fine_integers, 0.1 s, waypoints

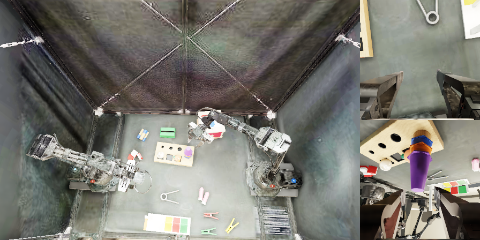R 149 -52 173, -52 48 -70, -63 -78 -6, 44. L -50 240 150, -6 -33 -94, -98 21 -1, 53. Camera -231 -4 1239, 44 2 -90, 3 -100 -1
14887,-5188,17311,-25045,8524,10075,4420,-4950,23956,14995,18002,-22232,3213,5300

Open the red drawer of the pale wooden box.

15462,-7155,17680,-26929,6824,7095,4458,-4917,23984,15022,17958,-22150,3263,5300
